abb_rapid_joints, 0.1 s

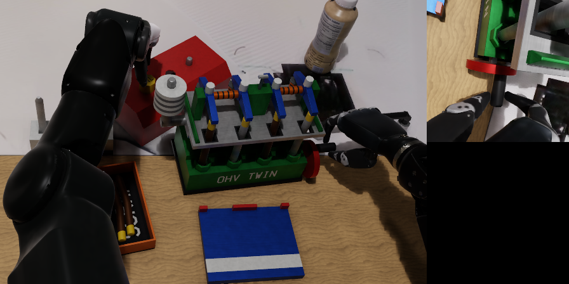R joints -33 -15 8 1 -64 3 47, 535 -137 61, 26 27 -93, 89 30 34, 16, tips -1 96 170, -1 135 177, -14 100 120, -32 100 119, -50 103 119. L joints -67 21 -27 50 49 1 -43, 643 178 107, -1 -18 -98, 100 -9 1, 40, tips -1 94 166, -5 149 175, 7 102 116, 26 106 115, 44 111 111. Camera 6 217 759, 60 -17 -78, -7 -98 16
T_ROB_R: MoveAbsJ [-33.3,-14.8,7.6,1.4,-63.9,3.0,47.0], vmax, fine, tool0;
T_ROB_R: g_MoveTo 15.6;
T_ROB_R: Set_thumb [-0.6,95.7,170.0];
T_ROB_R: Set_index [-1.1,134.6,177.4];
T_ROB_R: Set_middle [-14.3,100.0,119.8];
T_ROB_R: Set_ring [-32.0,99.9,119.4];
T_ROB_R: Set_little [-50.4,102.8,118.7];
T_ROB_L: MoveAbsJ [-67.2,21.2,-27.0,50.2,49.0,1.2,-43.5], vmax, fine, tool0;
T_ROB_L: g_MoveTo 40.3;
T_ROB_L: Set_thumb [-1.3,94.0,166.1];
T_ROB_L: Set_index [-5.3,148.7,174.7];
T_ROB_L: Set_middle [7.3,102.2,116.1];
T_ROB_L: Set_ring [26.3,106.3,114.7];
T_ROB_L: Set_little [44.2,110.6,111.2];

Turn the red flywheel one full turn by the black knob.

T_ROB_R: MoveAbsJ [-33.3,-15.0,7.5,0.4,-63.8,3.4,48.0], vmax, fine, tool0;
T_ROB_R: g_MoveTo 30.9;
T_ROB_R: Set_thumb [-0.6,92.9,171.0];
T_ROB_R: Set_index [-1.3,137.9,178.2];
T_ROB_L: MoveAbsJ [-66.3,20.1,-27.5,52.1,49.5,0.7,-41.1], vmax, fine, tool0;
T_ROB_L: g_MoveTo 46.0;
T_ROB_L: Set_thumb [-1.3,94.6,165.9];
T_ROB_L: Set_index [-5.2,148.2,174.7];
